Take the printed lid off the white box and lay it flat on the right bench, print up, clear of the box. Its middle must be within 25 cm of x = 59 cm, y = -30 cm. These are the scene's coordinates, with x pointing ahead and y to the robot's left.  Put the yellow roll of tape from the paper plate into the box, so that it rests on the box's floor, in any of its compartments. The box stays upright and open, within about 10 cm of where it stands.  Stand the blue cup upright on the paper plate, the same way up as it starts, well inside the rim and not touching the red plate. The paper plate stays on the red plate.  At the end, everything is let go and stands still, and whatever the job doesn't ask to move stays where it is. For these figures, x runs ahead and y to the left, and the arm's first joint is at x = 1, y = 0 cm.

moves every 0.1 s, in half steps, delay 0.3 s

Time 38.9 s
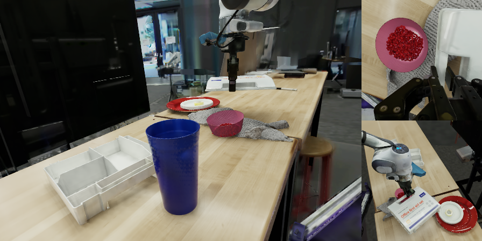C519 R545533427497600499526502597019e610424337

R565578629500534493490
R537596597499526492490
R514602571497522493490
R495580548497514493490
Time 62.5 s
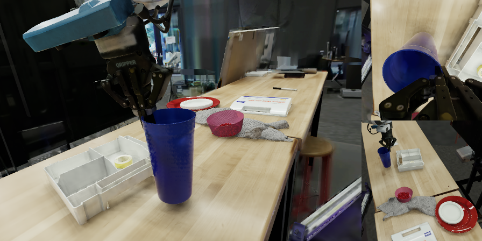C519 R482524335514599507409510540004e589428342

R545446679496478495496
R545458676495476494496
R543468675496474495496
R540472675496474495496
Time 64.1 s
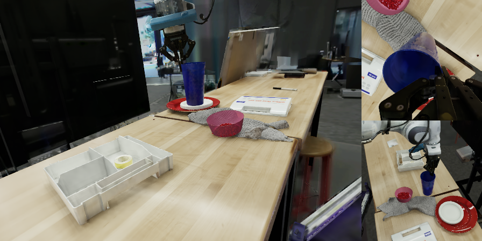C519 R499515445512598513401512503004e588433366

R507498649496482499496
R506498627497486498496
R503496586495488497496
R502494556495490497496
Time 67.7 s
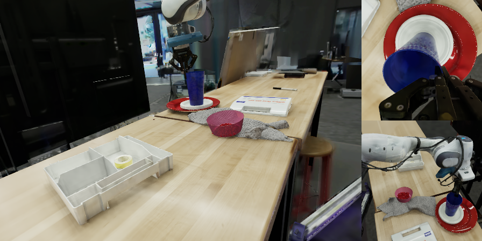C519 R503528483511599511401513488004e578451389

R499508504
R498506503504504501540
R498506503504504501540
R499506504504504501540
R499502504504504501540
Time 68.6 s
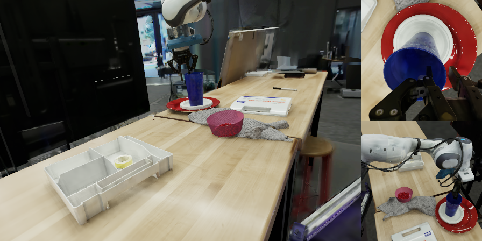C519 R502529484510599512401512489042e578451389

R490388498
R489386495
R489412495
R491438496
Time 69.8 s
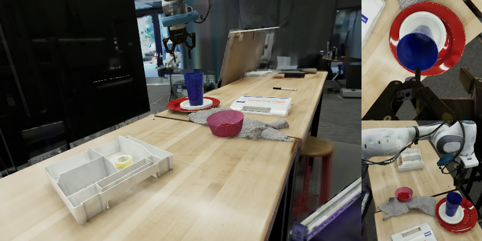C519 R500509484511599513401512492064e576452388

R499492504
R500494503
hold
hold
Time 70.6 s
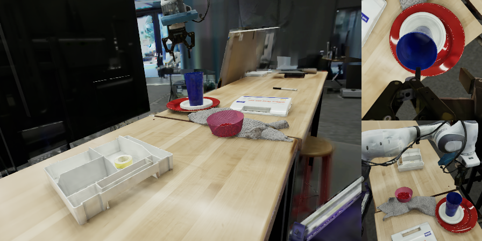C519 R499508484511599512401512490064e575454389

hold
hold
hold
hold
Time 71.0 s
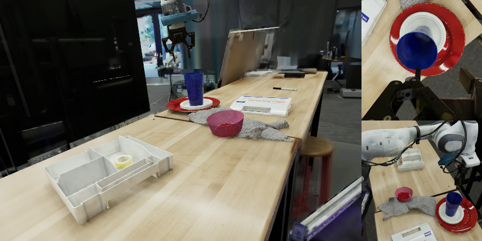C519 R499508484511599512401512490064e575454389

hold
hold
hold
hold
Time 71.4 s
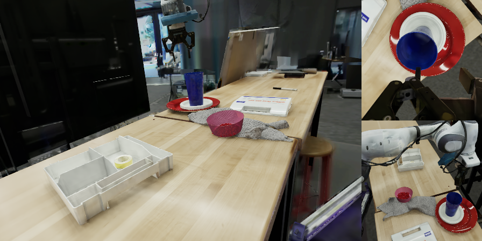C519 R499508484511599512401512490064e575454389

hold
hold
hold
hold
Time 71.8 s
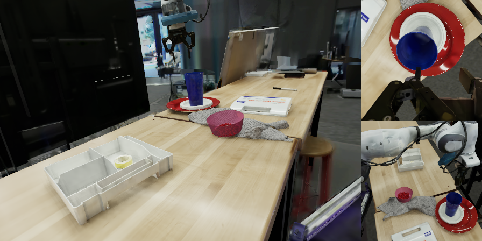C519 R499508484511599512401512490064e575454389

done
